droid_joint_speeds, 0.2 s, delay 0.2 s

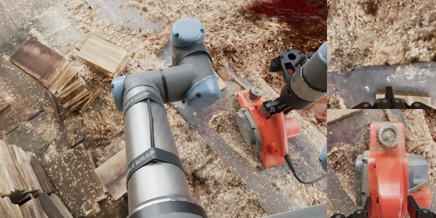R joints -46 -89 -115 -66 90 33, 416 -57 144, -1 0 -100, 17 -99 0, 53. L joints -83 -105 -110 -60 88 -111, 517 185 56, -9 -5 -99, 88 46 -10, 0. Camera 194 281 811, 37 -3 -93, -9 -100 0

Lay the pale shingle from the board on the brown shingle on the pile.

[0.00, 0.05, 0.10, -0.15, 0.00, 0.00, 0.41, 0.00, 0.00, 0.00, 0.00, 0.00, 0.00, 1.00]
